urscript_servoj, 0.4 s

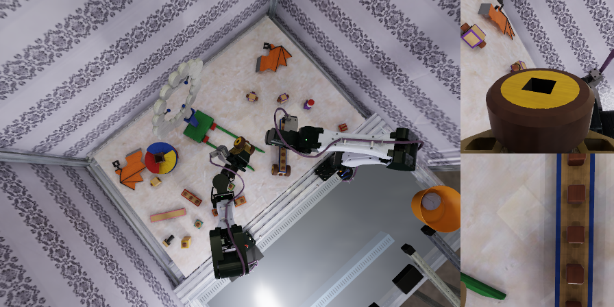R joints 36 84 56 -51 13 83, 245 -166 79, 27 -8 -96, -71 -69 -14, 94. L joints -29 106 35 66 40 -54, 315 -10 141, 32 -94 -7, -49 -23 84, 31. Camera 259 98 950, 9 -6 -99, -65 -76 -1
servoj([0.6368, 1.4684, 0.9706, -0.8942, 0.2280, 1.4457]) # right
rq_move(5) # right
servoj([-0.5081, 1.8485, 0.6177, 1.1571, 0.6967, -0.9456]) # left
rq_move(172) # left

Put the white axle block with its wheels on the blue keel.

servoj([0.6581, 1.5472, 0.9834, -0.9642, 0.3429, 1.4564]) # right
rq_move(3) # right
servoj([-0.5070, 1.8515, 0.6119, 1.1876, 0.7013, -0.9530]) # left
rq_move(255) # left
